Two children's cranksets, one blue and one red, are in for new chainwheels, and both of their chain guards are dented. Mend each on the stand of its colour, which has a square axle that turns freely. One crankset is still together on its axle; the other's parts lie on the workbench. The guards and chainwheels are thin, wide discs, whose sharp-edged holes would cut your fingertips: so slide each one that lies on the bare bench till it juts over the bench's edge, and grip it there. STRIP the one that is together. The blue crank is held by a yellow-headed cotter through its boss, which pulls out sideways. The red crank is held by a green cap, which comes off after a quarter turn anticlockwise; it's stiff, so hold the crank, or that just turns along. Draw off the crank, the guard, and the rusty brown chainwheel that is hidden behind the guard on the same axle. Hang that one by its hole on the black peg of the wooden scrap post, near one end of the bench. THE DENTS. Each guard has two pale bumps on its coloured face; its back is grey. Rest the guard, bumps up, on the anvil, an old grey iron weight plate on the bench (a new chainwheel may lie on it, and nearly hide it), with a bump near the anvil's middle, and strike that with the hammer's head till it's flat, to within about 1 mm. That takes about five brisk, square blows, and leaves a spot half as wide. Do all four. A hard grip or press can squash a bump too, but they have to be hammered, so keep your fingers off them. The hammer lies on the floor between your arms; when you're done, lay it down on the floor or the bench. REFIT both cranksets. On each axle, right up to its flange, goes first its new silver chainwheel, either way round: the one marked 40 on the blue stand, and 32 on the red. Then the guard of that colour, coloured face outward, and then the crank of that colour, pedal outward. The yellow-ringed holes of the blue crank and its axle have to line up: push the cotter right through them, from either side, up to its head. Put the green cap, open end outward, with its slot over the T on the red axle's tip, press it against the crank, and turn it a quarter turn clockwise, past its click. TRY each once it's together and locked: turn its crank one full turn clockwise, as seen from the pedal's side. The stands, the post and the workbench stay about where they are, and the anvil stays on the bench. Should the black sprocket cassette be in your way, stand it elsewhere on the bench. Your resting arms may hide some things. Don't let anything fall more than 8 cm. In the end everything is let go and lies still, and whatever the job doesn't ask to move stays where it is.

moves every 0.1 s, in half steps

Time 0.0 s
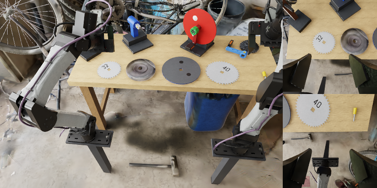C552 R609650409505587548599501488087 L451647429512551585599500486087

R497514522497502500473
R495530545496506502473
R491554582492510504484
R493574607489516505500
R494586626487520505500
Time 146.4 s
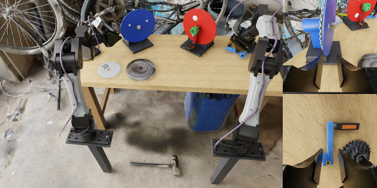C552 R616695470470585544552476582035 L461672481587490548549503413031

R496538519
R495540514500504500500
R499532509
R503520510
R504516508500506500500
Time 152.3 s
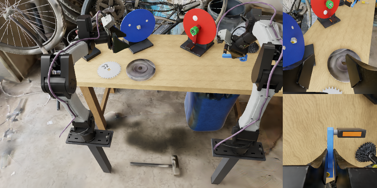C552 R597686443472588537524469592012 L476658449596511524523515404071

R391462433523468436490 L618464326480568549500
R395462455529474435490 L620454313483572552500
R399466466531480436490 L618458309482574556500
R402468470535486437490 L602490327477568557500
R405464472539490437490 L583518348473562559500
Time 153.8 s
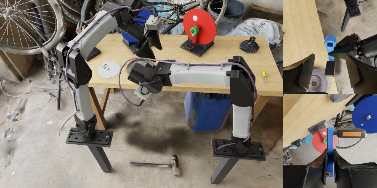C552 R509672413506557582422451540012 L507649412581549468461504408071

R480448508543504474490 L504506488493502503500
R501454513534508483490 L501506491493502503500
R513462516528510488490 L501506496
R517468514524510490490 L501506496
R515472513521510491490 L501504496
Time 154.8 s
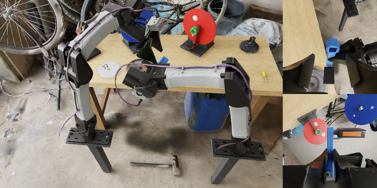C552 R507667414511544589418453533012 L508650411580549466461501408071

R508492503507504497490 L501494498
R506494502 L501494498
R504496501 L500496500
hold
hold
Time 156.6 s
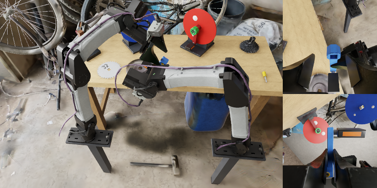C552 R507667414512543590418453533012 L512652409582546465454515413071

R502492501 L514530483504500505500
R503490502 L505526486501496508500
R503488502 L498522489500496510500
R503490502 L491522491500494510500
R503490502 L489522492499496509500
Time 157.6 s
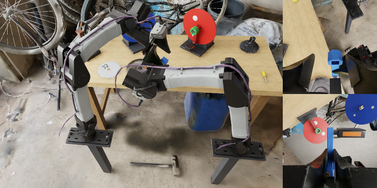C552 R507667413512543590418454533012 L515653408582545465454517413071

R502492501 L489522492499496512500
R502492501 L489520492501496516487
R502492501 L487518491503494520487
R502494501 L485516494507492525492
L486514500508492527500
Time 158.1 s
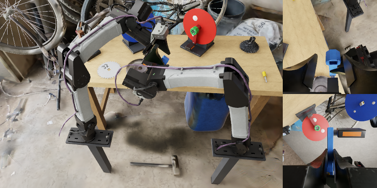C552 R508665414513539591418453532012 L515652407581549467453518414059

R496506499493498503490 L483516500506492529500
R496510499493496503490 L483518503506492529500
R497514498492496501490 L482518505508490527500
R497516498493496500490 L484516506508492527500
R497516498493496500490 L484512506509492526500
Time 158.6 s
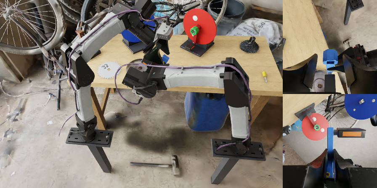C552 R508664414513539591419452533012 L514651406575559470453515413059

R497516498493496500490 L484510508510492527500
R495516497493496500490 L486512510509492521500
R495516497494496498490 L487512511507492515500
R498514496 L487512511505494511500
R500512497 L492510511505494506500
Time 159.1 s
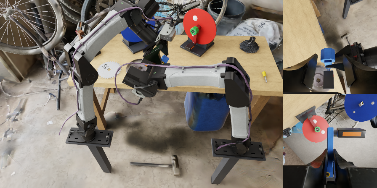C552 R507665414512542590419451533012 L513651405570566471453512413059

R500508497 L494508513505494506500
R500504497 L498506513507494505500
L497504510505496503500
L500502507
L501502506
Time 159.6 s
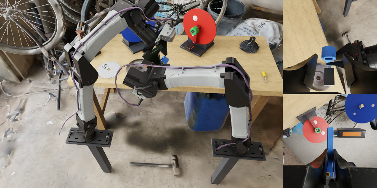C552 R507666414512542590418453533012 L512652406569568474454512412059

L502500504
hold
hold
hold
hold
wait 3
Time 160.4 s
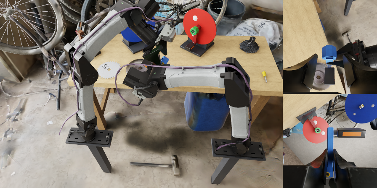C552 R507666414512542590418453533012 L512652407568568475454513412059

hold
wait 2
L503502500500500497483
L504508501500500497484
L507512500498500499490
L508516499
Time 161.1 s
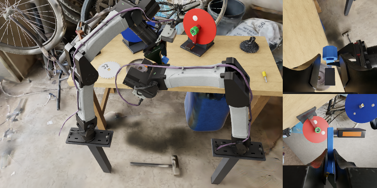C552 R508666414512542590418453533012 L513653407568568475455513412043

L506512499
L504510498
L504506498
L502506497
L502506497
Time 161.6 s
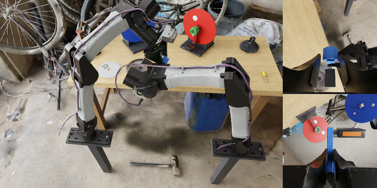C552 R508666414512542590418453533012 L513654407568568474455512412043

L501506498
hold
L500496497
L500496497
L498496496
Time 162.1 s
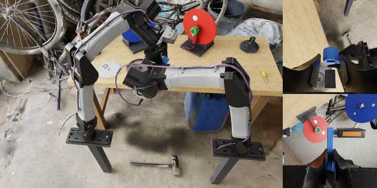C552 R508666414512542590418453533012 L514655407568568474455512412043

L498496496
L498496496
L498496496
L498496496
L498496496
L498496496
L498496496
L500496497
L500496497
L500498497
L500496497
L500498497
L500498497
hold
L500498497
hold
L498498499500500500460
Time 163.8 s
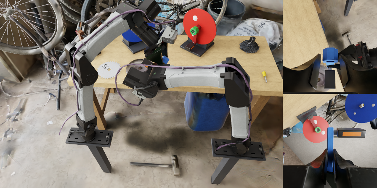C552 R508666414512542590418453533012 L514655407569568474455512412037

L497500500500500500460
L499500502500500500469
L499500502500498500469
L499500502500500500469
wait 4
R499500502500500500517
R499500502500500500517
R499500502500500500515
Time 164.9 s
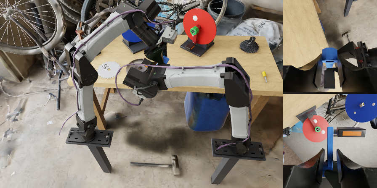C552 R508666414512541590418453533027 L514655407569568474455512412032

hold
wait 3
R490504483
R481508467
R474512450
R471524438
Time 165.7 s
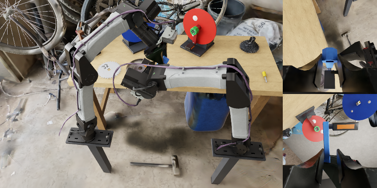C552 R505663410509541591420449532028 L513655406568568473454511412032

R473534442499502492500
R475540448498504489500 L504498505
R490542466498504486500 L504498505
R502540484498506486500 L505498503
R507536493499506484500 L505498503
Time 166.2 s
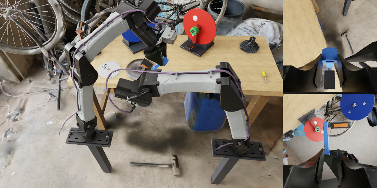C552 R501663403508542590422447532028 L513655406568568473454511412032

R503534495499504484500 L505498503
R500534497499502484500 L504498505
R498536496499502484500 L504498505
R498532496499502487500 L504498505
R500520497499500492500 L503498502
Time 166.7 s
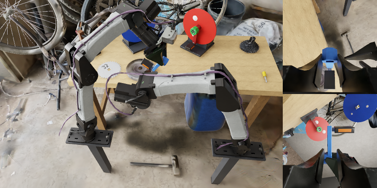C552 R501667402512542590419451533028 L513655406568568473454511412032

R501506496
hold
hold
hold
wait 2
L498494523502484497490
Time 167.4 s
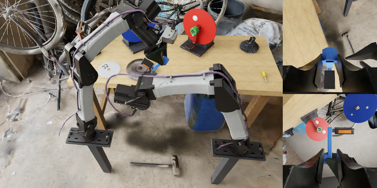C552 R501667402512542590419452533028 L514655407569568474454512412032

L499488546503470495490
L497486567504454491490
L490482584505440489490
L483482596508426486490
L485480604508416481490
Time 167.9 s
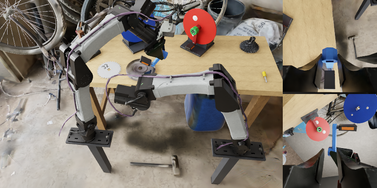C552 R501668402512542590419453533028 L513655417576565494480515403032

R502496501 L485480612511408478490
L486480620513402475490
R502496501 L487480623512400472490
R500496500 L487476623515398469490
R500494500 L481474624516398467490
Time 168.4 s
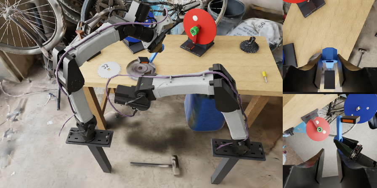C552 R502668402513542590418453533028 L512657433572558537532519407032

R499494502 L477470623519396467490
R499494502 L471466621520394465490
R500494500 L469468620523394465490
R500494500 L470480616521394463490
R500496500 L471498614519396467490
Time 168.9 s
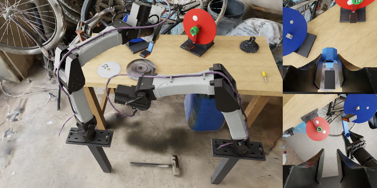C552 R502668402512542590419453533028 L508654452547543577579517442032

L469514613516396467490
L466510611518396468490
L461492607524394466490
L454482603531394463490
L444498593533394464490
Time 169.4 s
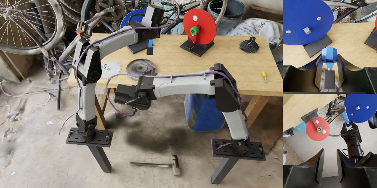C552 R502667402512542590419452533028 L505660472503534594599508494032

L437524585532396469490
L433548570529404476490
L427562558526414484490
L423550543520432492490
L427530534517446497490
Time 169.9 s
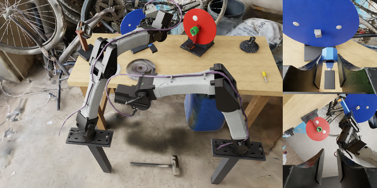C552 R502667402512542590419452533028 L499669485467525591593493536032

L439508531513462499490
L449498530512472501490
L458502522507478505490
L468510514505482506490
L476510510505484506490
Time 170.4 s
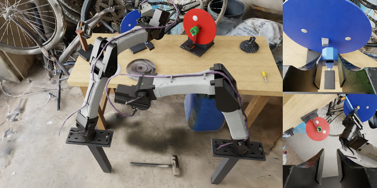C552 R502667402512542590419452533028 L494668489461523589590489543032

L481510506505484506490
L481510506504484505490
L481510506504484505490
L482510505504486505490
L482506502501488506490
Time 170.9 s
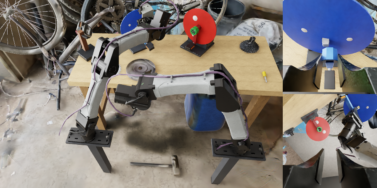C552 R502667402512542590419452533028 L493669490457521588588490546032

L484500501502492504490
L490498500
L494500498
hold
hold
